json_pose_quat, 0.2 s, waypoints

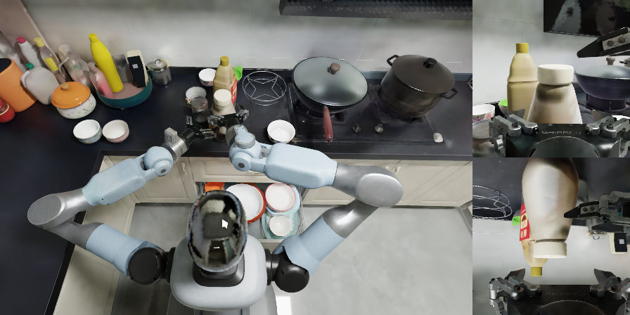R 541 5 277, 93 25 -28, -27 96 0, 104. L 564 54 192, 81 -58 -10, -58 -81 0, 103. Camera -157 -27 980, 55 -2 -83, 1 -100 3
{"right": {"position": [0.541, 0.005, 0.277], "rotation": [0.595, -0.107, 0.792, 0.081], "gripper": 0.104}, "left": {"position": [0.564, 0.054, 0.192], "rotation": [0.206, 0.708, -0.225, 0.637], "gripper": 0.103}}

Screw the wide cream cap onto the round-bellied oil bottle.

{"right": {"position": [0.535, 0.004, 0.296], "rotation": [0.597, -0.106, 0.791, 0.079]}, "left": {"position": [0.548, 0.060, 0.203], "rotation": [0.216, 0.698, -0.239, 0.640]}}
